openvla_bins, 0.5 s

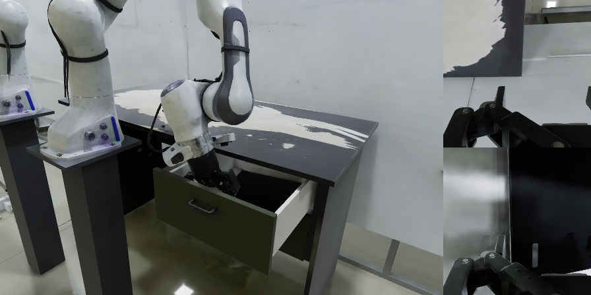R -5 157 818, 31 88 36, 86 -10 -50, 88. L -611 -618 1299, 25 66 71, -82 -25 52, 88. Camera 665, 3 -92 -39

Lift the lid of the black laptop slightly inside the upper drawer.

128 130 129 128 128 128 255 128 128 128 128 128 128 254
